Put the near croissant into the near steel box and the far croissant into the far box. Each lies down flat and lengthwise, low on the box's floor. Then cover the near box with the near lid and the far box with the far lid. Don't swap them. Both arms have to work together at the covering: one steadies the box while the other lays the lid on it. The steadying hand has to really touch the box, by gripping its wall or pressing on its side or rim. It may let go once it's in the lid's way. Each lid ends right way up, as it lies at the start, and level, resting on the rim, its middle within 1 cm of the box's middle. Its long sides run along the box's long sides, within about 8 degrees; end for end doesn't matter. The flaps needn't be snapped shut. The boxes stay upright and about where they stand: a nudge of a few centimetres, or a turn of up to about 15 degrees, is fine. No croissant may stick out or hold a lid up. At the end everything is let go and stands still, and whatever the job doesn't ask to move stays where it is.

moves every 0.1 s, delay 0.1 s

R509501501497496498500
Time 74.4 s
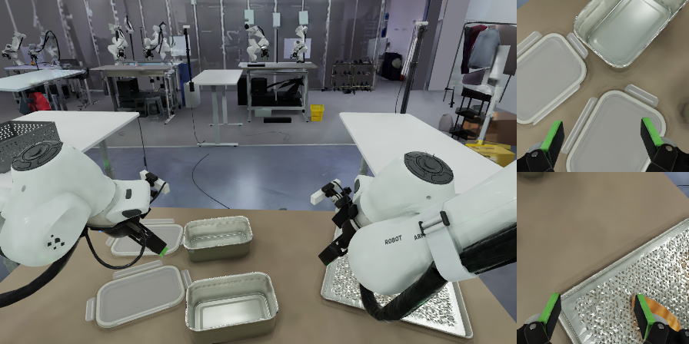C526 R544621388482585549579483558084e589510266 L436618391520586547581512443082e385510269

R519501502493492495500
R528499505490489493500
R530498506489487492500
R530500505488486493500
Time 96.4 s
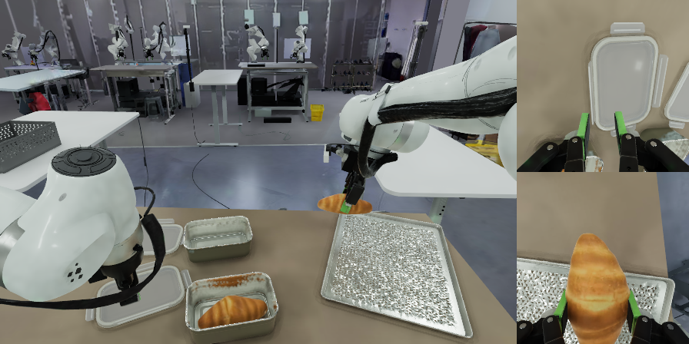C526 R558616431473596507524500597063e582522311 L435620359486594530461467586028e407524232

R471496495500496500490
R470498496500496500490
R470500497500496499490
R469502497499496499490
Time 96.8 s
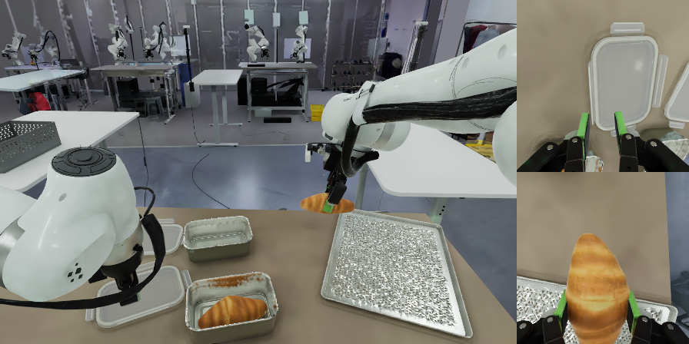C526 R544615429472596506518500598063e579522311 L435620359486594530461467586028e407524232

R470502497500496499490
R470501497500496500490
R470501497500496499490
R469501498500496499490
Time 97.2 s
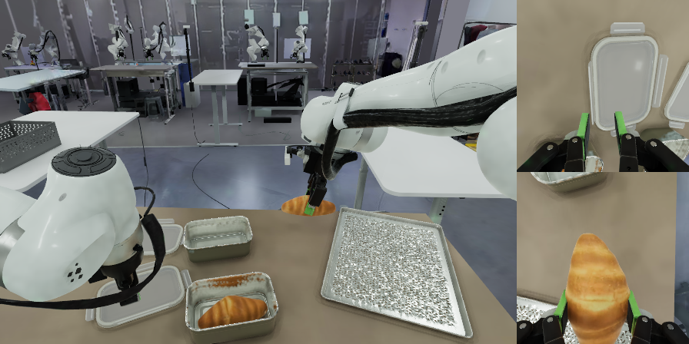C526 R531616428472596504512500599063e576524312 L435620359486594530461467586028e407524232

R469501498500496499490
R470501497500496500490
R471501497500496500490
R470501497500496500490
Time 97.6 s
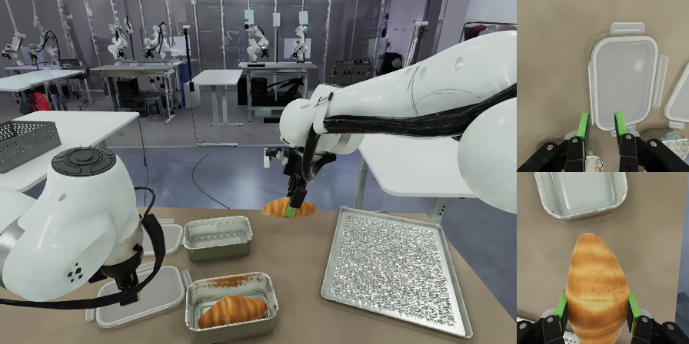C526 R518616427472596502506500600063e572526314 L435620359486594530461467586028e407524232

R469501497500496499490
R469501497500496499490
R469501497500496499490
R470501497500496499490
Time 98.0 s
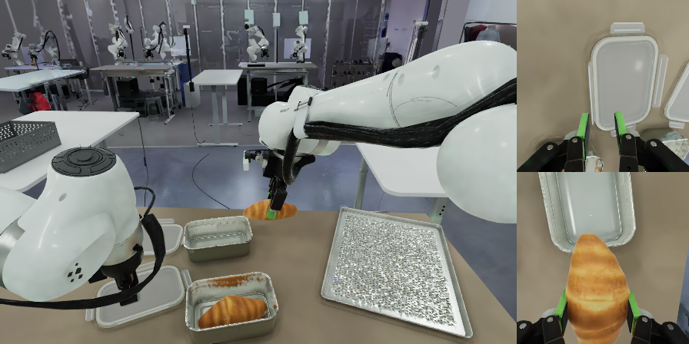C526 R504617425472596500499500600063e568529317 L435620359486594530461467586028e407524232

R470501497500496499490
R469501498500496500490
R469501498500496500490
R470501498500495499490
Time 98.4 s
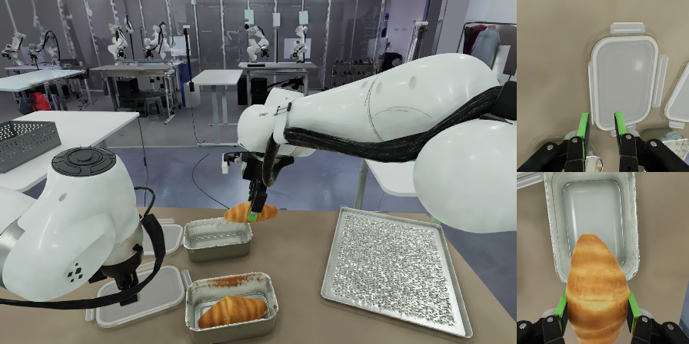C526 R491618424472596499493499600063e563534319 L435620359486594530461467586028e407524232

R470500497500495499490
R482500499
R486500500500499499490
R487500499500498499490
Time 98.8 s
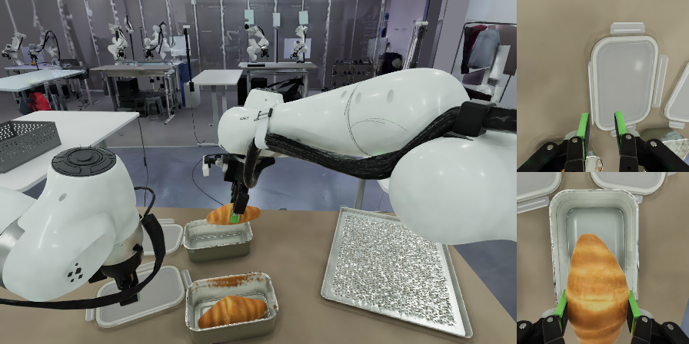C526 R481618423472596497488500599063e559539322 L435620359486594530461467586028e407524232

R481500498
R487501499500498500490
R492500500
R493499500
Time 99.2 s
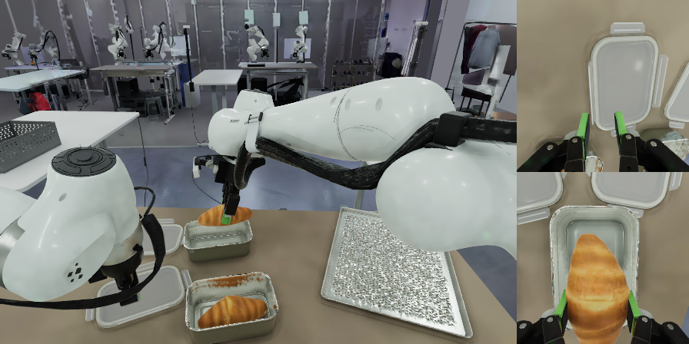C526 R475619422473596496485500599063e556542324 L435620359486594530461467586028e407524232

R491499499500499499490
R492500499
R494500499500499499490
R494500499
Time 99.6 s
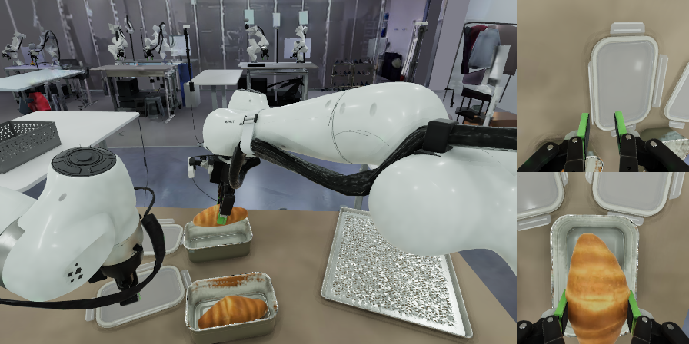C526 R471619422473596496484500599063e555544325 L435620359486594530461467586028e407524232

R493500500501498500490
R496500500
R499499500
hold
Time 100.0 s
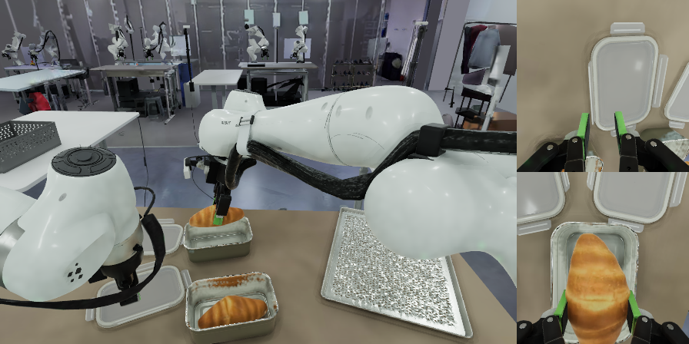C526 R469619422473596496482499598063e554545325 L435620359486594530461467586028e407523232

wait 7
R500510497500501499490 L499510499
R500521493500502498490 L498520499500501501500
R500529494 L498528500
R500528498 L499528501
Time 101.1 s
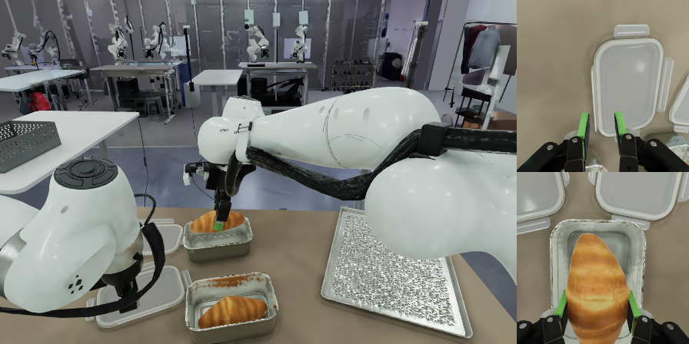C526 R469624420474597496483500599063e553545325 L435625358485594530462467586028e408523233

R501515501 L500516501
R500514501 L500514502
R499513500 L499513502
R499517500 L499517503
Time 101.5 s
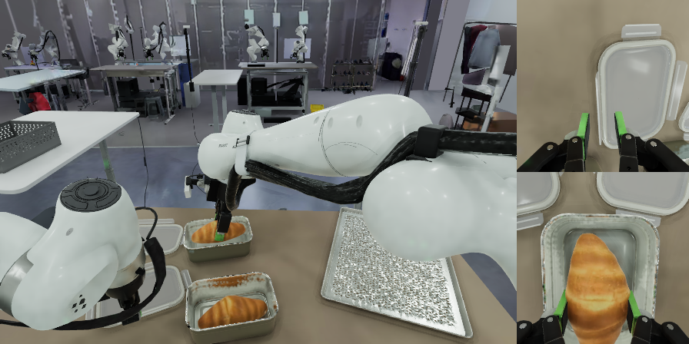C526 R470632420475597496484499599063e553545325 L434632358485594530462467586028e409521238

R499513501 L499512503
R499508501 L500508503
R499506501 L500507502
R499508501 L500508502
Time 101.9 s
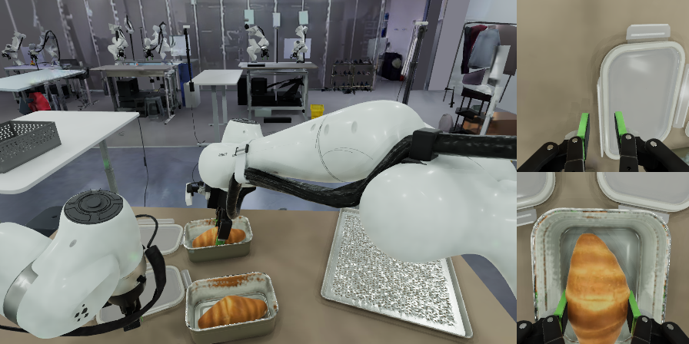C526 R470636420475597497484499599063e553546326 L433637359485594530462467586028e410519242

R499509501 L500508503
R499508500 L500508503
R499506500 L500506502
R499505500499500501515 L500504501500501500471
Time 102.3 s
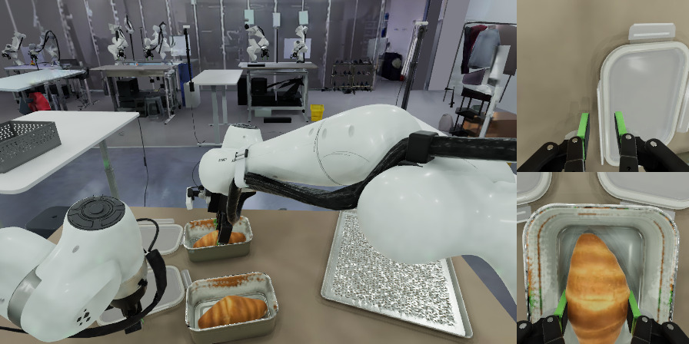C526 R470639420475597497484499599063e552547326 L433640360485594530462467586028e411518246

R499503501499500501515 L500503501500501500471
R499503501500500500515 L501503501500500500474
R498502501500500500509 L501502501499500499483
R498501500 L501500501500500499492
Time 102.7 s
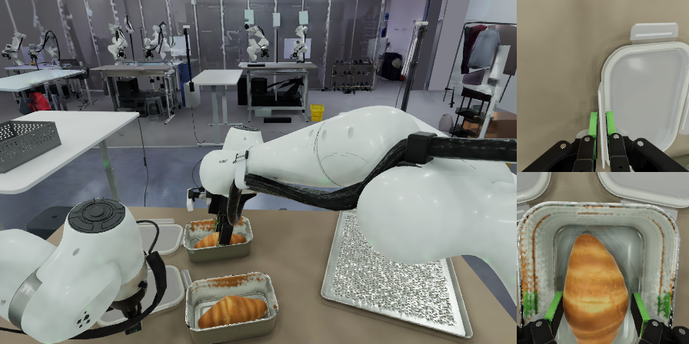C526 R470640420475597496484500599078e552548326 L433641360485594530462467586006e412518247

Le503501499
Le503502498
hold
hold
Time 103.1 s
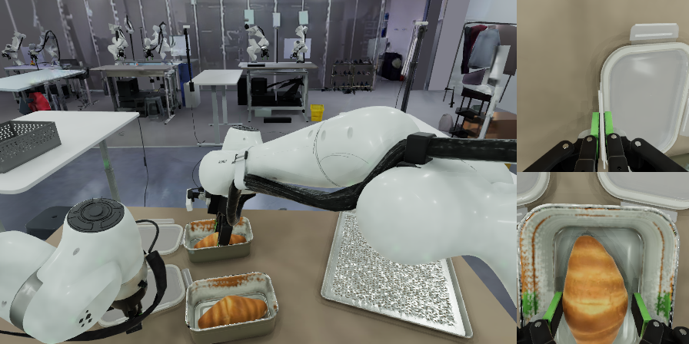C526 R469640420475597496484499599078e552548326 L433641361486594530462467586004e412518247

hold
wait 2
R500486500 L501493500
R500471500 L501486500
R500472500 L500487500
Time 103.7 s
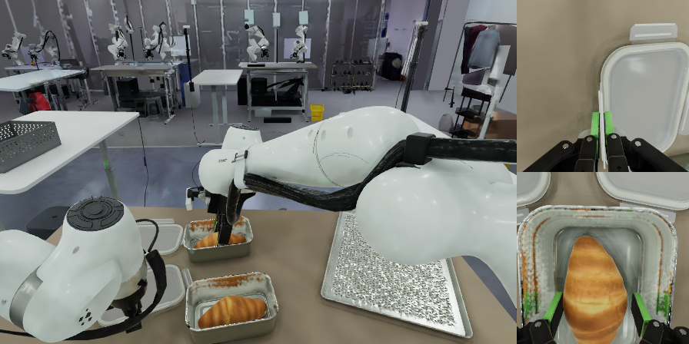C526 R469638420475597496484500599078e552547326 L433639361486594530462467587004e412518246

R505468493502496499500 L500484499
R509466488504492498500 L500479499
R513466480506488497495 L501471500
R517476474507485497495 L502472498
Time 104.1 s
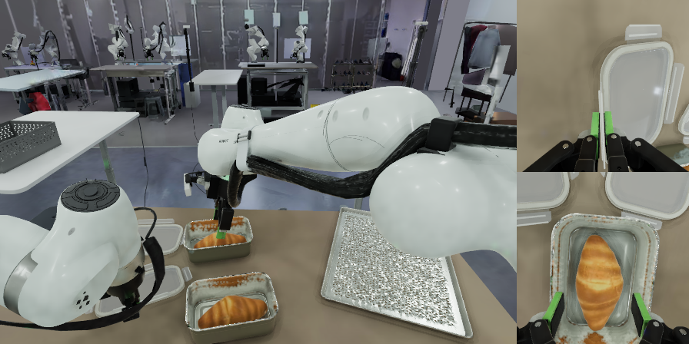C526 R471625417476597498476496597078e555541322 L433632361486594530462467586004e410520240

R518494473508485497493 L502475499
R517494475508485497500 L502474500
R518487474508484496494 L502473500500501501496
R518487474508484496500 L502473500
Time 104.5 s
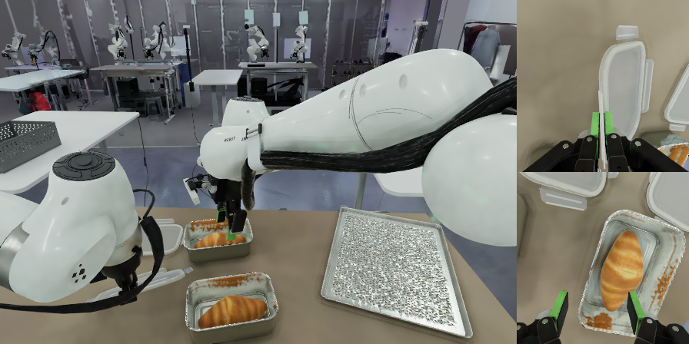C526 R477620407481598503454489588070e560529312 L434621361486594530462467587004e409523234

R518491474509484497494 L503474500
R518493474509484497500 L503474500
R518492473508484497493 L503474500500501500496
R519493473508484497500 L503474500
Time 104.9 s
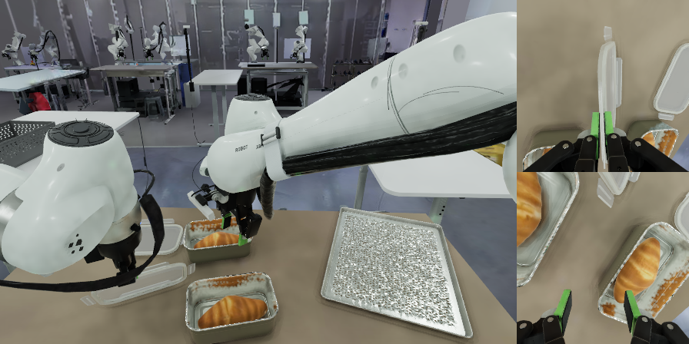C526 R484616396485598510434483573063e566520300 L435611361486594530463467587004e408525230

R518495474508484497494 L503474500
R519496474509484497500 L503474500
R518498473509484497493 L502473500500501500496
R518498473509484497500 L502474500
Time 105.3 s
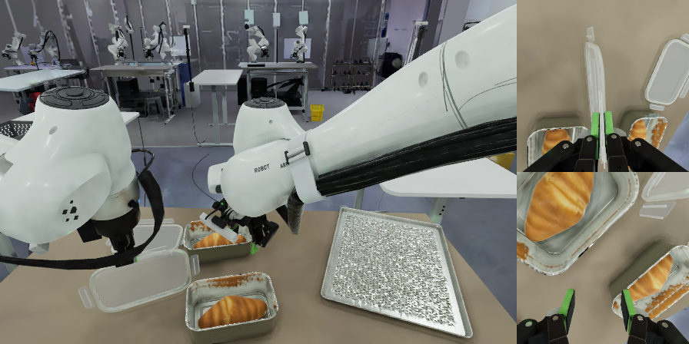C526 R490614385486598517418479553056e573514288 L437601362487594530463467587004e408526229

R518500473508484496492 L502474501
R518500474508484497500 L503474500500501501496
R518502474509484497492 L502477500
R519503474509483497500 L502481500
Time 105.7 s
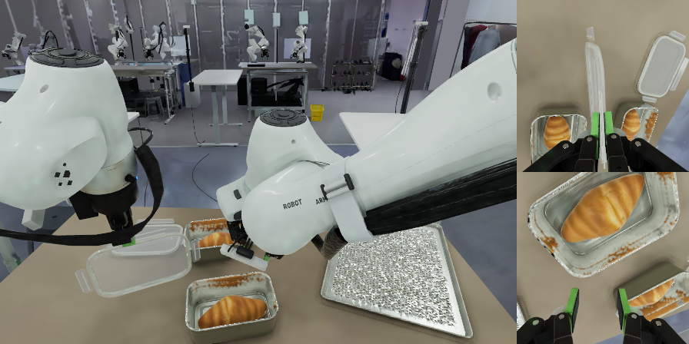C526 R497614375486596525407479530047e580511276 L438590362487594530465467587004e407526228

R518504473509483497492 L501491500
R516503475508485497500 L500497500
R512502484505491498500
R509502487504493499495
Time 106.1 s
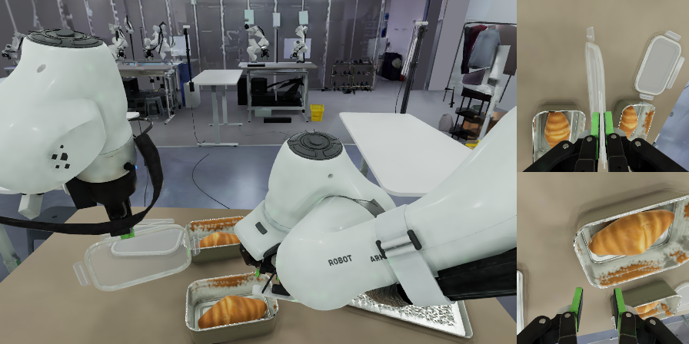C526 R503616365484594532402482506038e586510265 L438587362487594530465467588004e407526228

R508501490504491499495
R510502486505491498500
R509500487504493499500
R505499493503496499500
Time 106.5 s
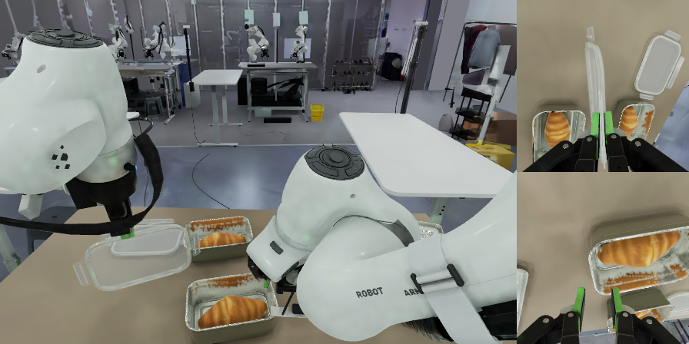C526 R506617360483592535401484494033e590510261 L438587362487594530465467588004e407526228

R505501495502497500500
R505501494502496499500
R505500493503496499500
R505499492503496499500
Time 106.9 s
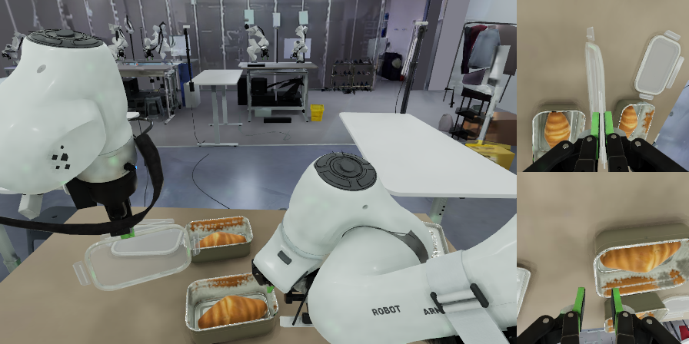C526 R508618358482592536402485489033e592511258 L438587362486594530465467588004e407526228

R505500493503496500500
R504501495501497500500
R503500498
hold
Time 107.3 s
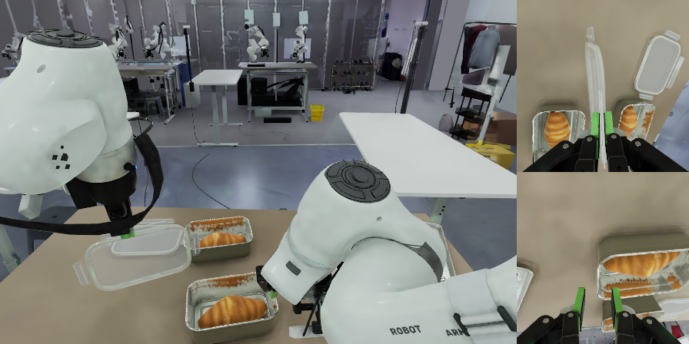C526 R509618356481591537402486484033e594511256 L438587362487594530465467588004e408526228

hold
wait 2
R498508503 L511500504501502500496
R496518508 L522500507502504501496
R493526513 L531501510503505501496
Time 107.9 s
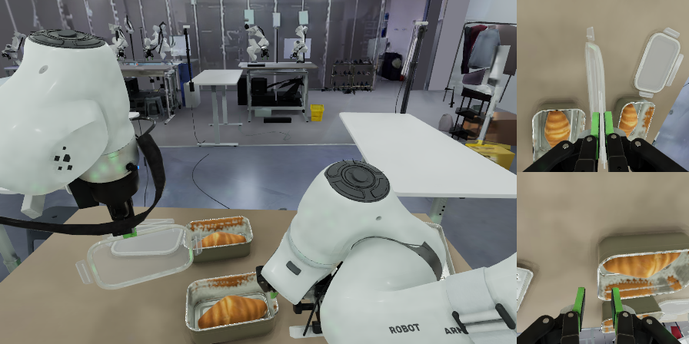C526 R509620356481591537402486484033e593511257 L441587363487594532467466588004e408526229

R493526514502500500500 L529502511503504501496
R494521511 L528501512504504501496
R495519509 L529501511504504501496
R496512506500500501467 L530501511504504501496
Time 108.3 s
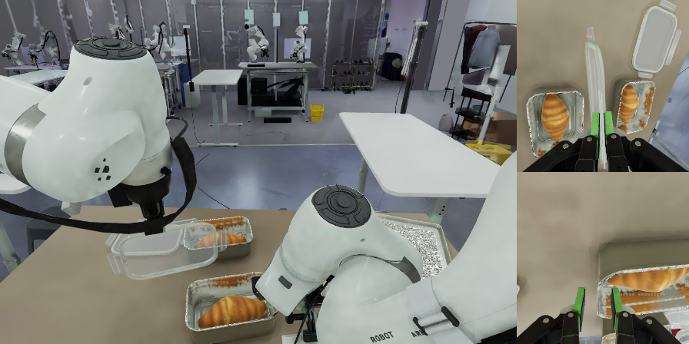C526 R507630360481591538402487484033e585510267 L453587366488592537474461588004e410524233

R497505504500500501467 L529501511504504501496
R499499501500500500470 L529501511504504501496
R500499500500500500479 L529500511503504501496
R500499500500500500488 L518500507
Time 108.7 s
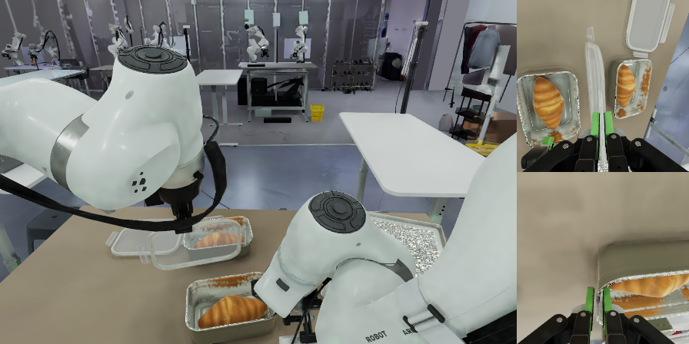C526 R506632362481591538402486484009e583510270 L465588370490589543480455587004e413523237

L515500507502501500496
L515500506502502501496
L519501505503503501496
L512500505
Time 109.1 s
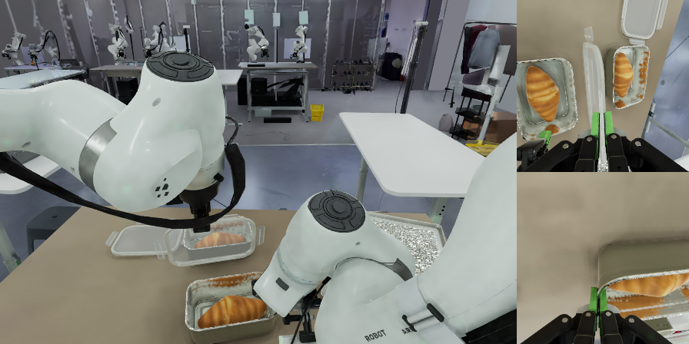C526 R506632362481591538402486484004e583510270 L472588372490588546484453587004e415522240

L509500504
L509500503501501500496
L510499504
L508500503501501500496
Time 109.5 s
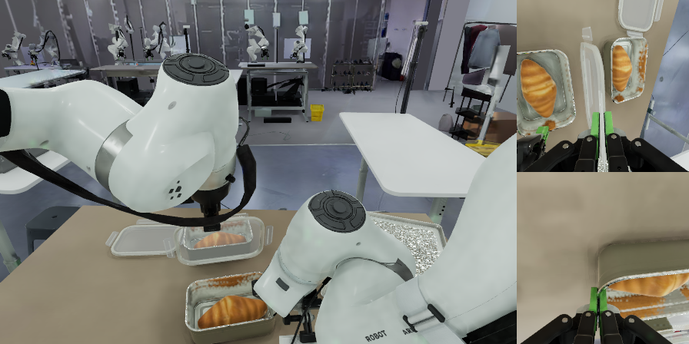C526 R506632362481591538402486484004e583510270 L476588374491587548485451586004e416522243

L508500503
L508499503501501500496
L507499503
L505499502
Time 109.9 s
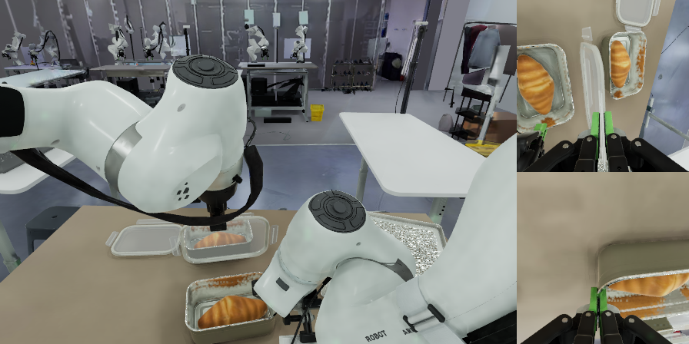C526 R506632362481591538402486484004e583510270 L479588375491587549487450586004e417521244

L502500501
hold
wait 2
L500509498
L500519495501498500496
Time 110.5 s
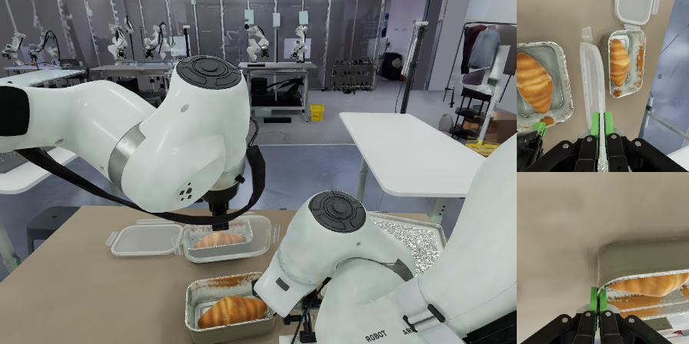C526 R506632362481591538402486484004e583510270 L479589375491587549487450586004e418522244

L500525493
L501524492
L502513487498500499496
L504506481496500498496
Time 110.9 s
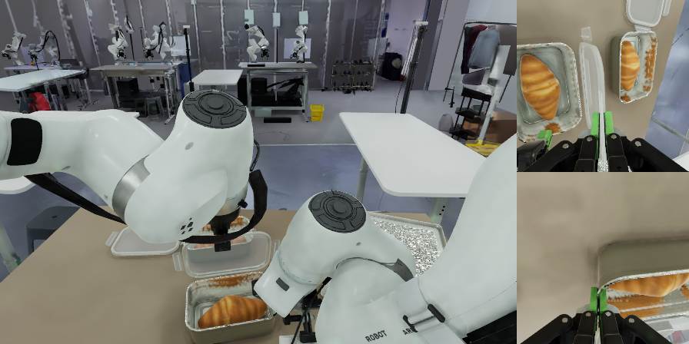C526 R506632362481591538402486484004e583510270 L479598372490587549485450585004e418522243

L505500477495500498496
L503501477495500499496
L502504479497500499496
L503506480498500500496
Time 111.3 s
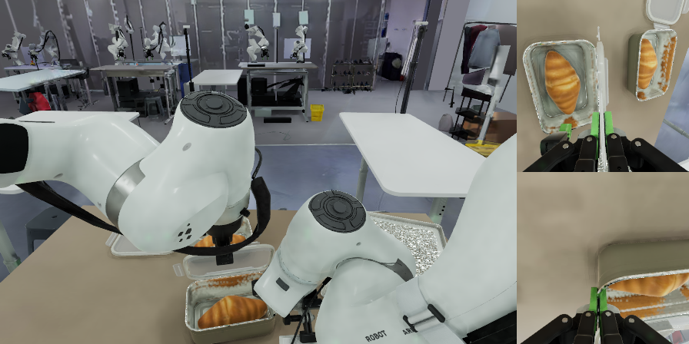C526 R506632362481591538402486484004e583510270 L481599363492590543484456588004e415522241

L503508482498500500496
L502508485497499499496
R500500500500500500521 L501507489497499499496
R500500500500500500521 L501507490
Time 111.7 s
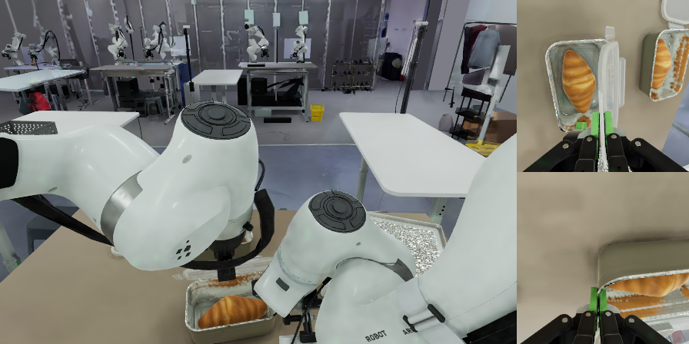C526 R506632362481591538402486484005e583510270 L482602357492591540484459590004e414523238

R500498498500500500520 L501506492
R500495497500500500511 L501505493
R503484493 L501505495498500499496
R506476490 L501504495
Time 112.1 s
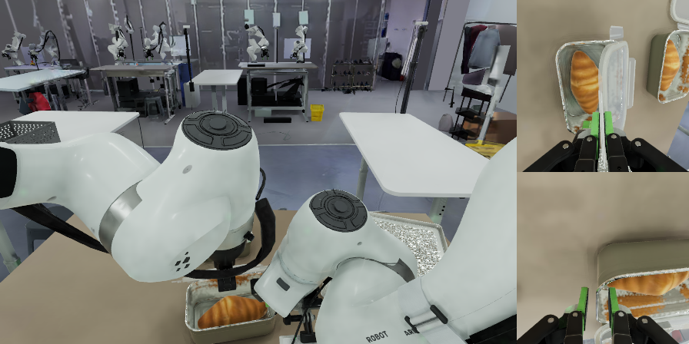C526 R506630361480591538402486484026e584510268 L483604354492592539484460590004e413523237

R517475491 L501505494
R528481495 L501506494
R528489499 L501505494
R526487498 L501506495499500499496
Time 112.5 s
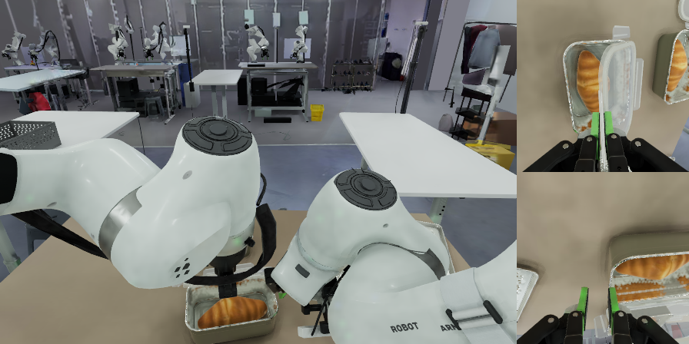C526 R514621359481591538402486484026e594511257 L483607352492592538484462591004e413523237

R526485496 L501508493
R527485498 L501508493498500500496
R524488498 L502513492497500499496
R522491499 L503518490495500499496
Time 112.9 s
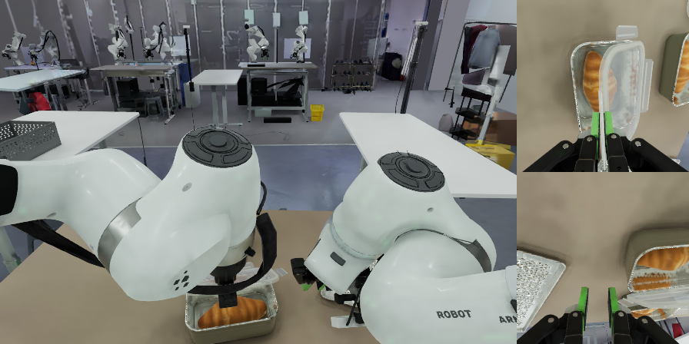C526 R525616358481591538402486484026e603513249 L483610350493593536483463592004e412522237

R515494501 L502523489495500499496
R506497500 L502520492496500499496
R498501500 L502514496
L502512498498500499496
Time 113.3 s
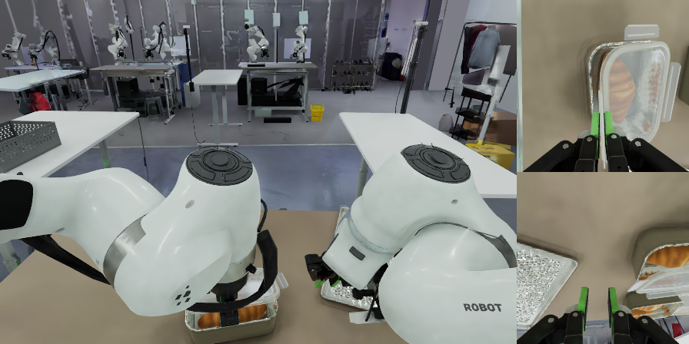C526 R530614357480591538402486483026e607515245 L484617346493595530483469594004e412521240

L501511498
L500511497498500499496
L501508498
L501506499
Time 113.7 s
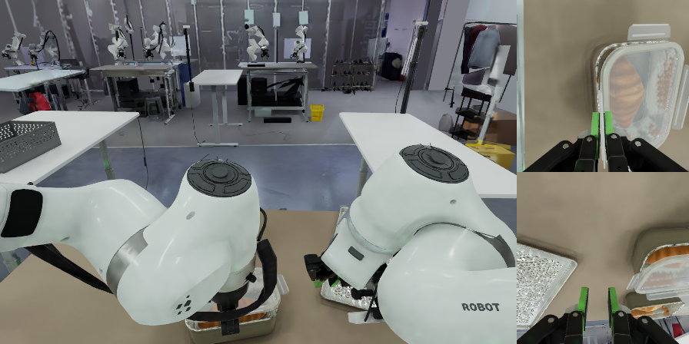C526 R530614358480591537402486484026e607515245 L484622345494596528483472594004e413520242

L501507500499500499496
L500507499
Re505500503 L500506500
Re505500503 L501503500
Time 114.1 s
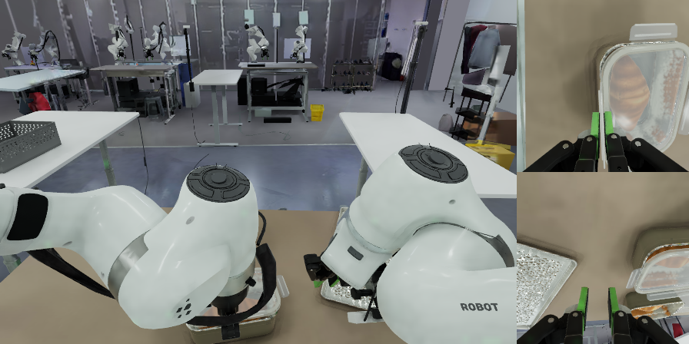C526 R530614358481591538402486484026e607515245 L484624344495596527483473595004e413520244

L501503500499500500514
L501503500499500500512
L500502500499500500512
hold
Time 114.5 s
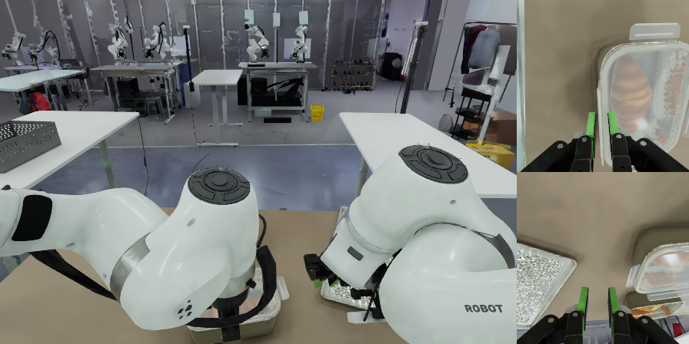C526 R530614358481591538402486484026e608515246 L484625344495596526483474595014e413520244

hold
hold
R497500508 L498485499
R494500515 L496470499
R494500514 L496473498
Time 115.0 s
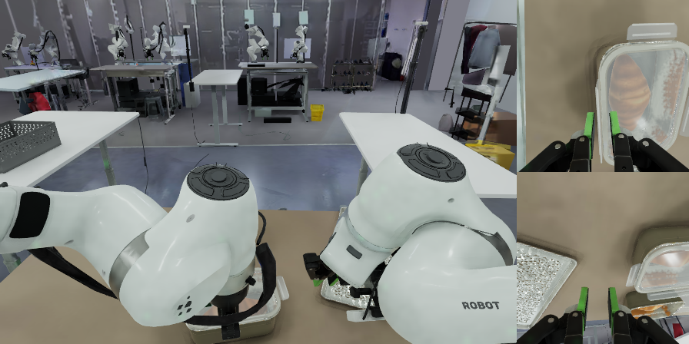C526 R529614359481591538402486484026e607515247 L484622345495596526483474595016e413520244

R495501513 L489482506500501500507
R495500514 L482486517501501500507
R495500515 L482483519501501500505
R493501518 L483487515
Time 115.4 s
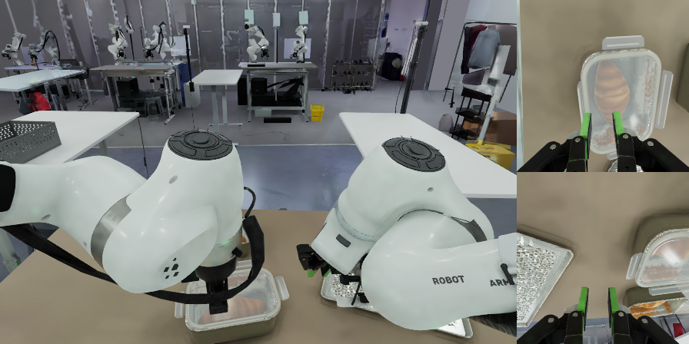C526 R527614365481591538402486484026e602512254 L479613349495596527484473595023e410520241

R492499519 L482489516
R491500523 L475491522500501500500
R491501524 L476495522500502500500
R491501523 L477501521501502500504
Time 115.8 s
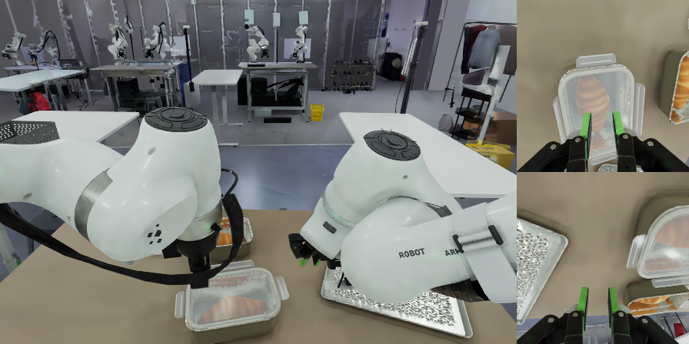C526 R524614374481591538402486484026e597511261 L471609357495596527485472595023e409519242

R491499522 L477503522
R491500522 L476505522501502500500
R491500522 L477505522
R491500523 L476506522500502499500
